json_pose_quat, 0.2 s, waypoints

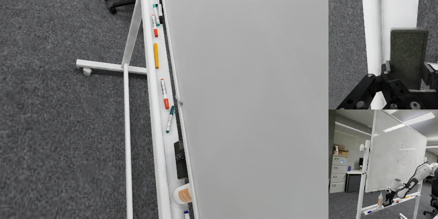R 539 353 70, 31 1 -95, -95 2 -31, 49. Camera 838 514 708, -32 -45 -84, -95 10 31
{"arm": {"position": [0.539, 0.353, 0.070], "rotation": [0.113, -0.692, 0.705, -0.107], "gripper": 0.049}}

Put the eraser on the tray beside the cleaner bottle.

{"arm": {"position": [0.552, 0.356, 0.052], "rotation": [0.116, -0.701, 0.694, -0.118], "gripper": 0.009}}
